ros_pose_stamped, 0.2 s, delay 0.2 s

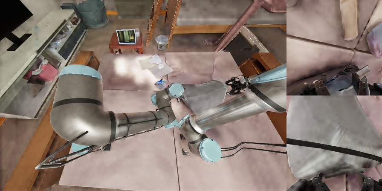R 460 -715 90, 4 40 -91, 100 1 5, 68. L 393 -272 111, 34 -36 -87, 92 31 23, 56. Camera 69 -1 766, 42 4 -91, 4 -100 -2
right_pose: {position: {x: 0.4604, y: -0.7152, z: 0.0900}, orientation: {x: -0.683, y: -0.700, z: -0.162, w: 0.130}}
right_gripper: {position: 0.0680}
left_pose: {position: {x: 0.3934, y: -0.2725, z: 0.1105}, orientation: {x: 0.588, y: 0.768, z: -0.040, w: 0.251}}
left_gripper: {position: 0.0564}

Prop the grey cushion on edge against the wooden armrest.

right_pose: {position: {x: 0.4601, y: -0.7149, z: 0.0898}, orientation: {x: -0.683, y: -0.700, z: -0.162, w: 0.130}}
right_gripper: {position: 0.0675}
left_pose: {position: {x: 0.3831, y: -0.2827, z: 0.0894}, orientation: {x: 0.568, y: 0.784, z: -0.037, w: 0.248}}
left_gripper: {position: 0.0566}
